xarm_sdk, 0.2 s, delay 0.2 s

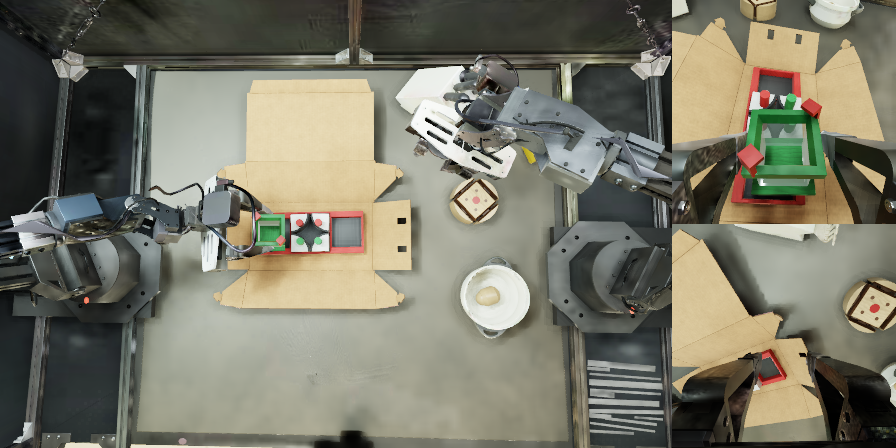R 180 -125 184, 5 19 -98, -43 -88 -19, 40. L 69 149 109, -5 -79 -61, -99 -6 15, 56. Camera 4 4 860, 10 3 -99, 2 -100 -3
right.set_servo_cartesian([180.0, -124.8, 183.6, -168.9, 2.1, -25.6])
right.set_gripper_position(528)
left.set_servo_cartesian([69.1, 148.7, 108.6, 165.9, -51.1, -75.7])
left.set_gripper_position(726)

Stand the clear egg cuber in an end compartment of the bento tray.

right.set_servo_cartesian([203.7, -183.2, 167.7, -167.9, 3.3, -36.8])
right.set_gripper_position(520)
left.set_servo_cartesian([67.3, 149.1, 90.0, 165.0, -50.8, -75.7])
left.set_gripper_position(549)
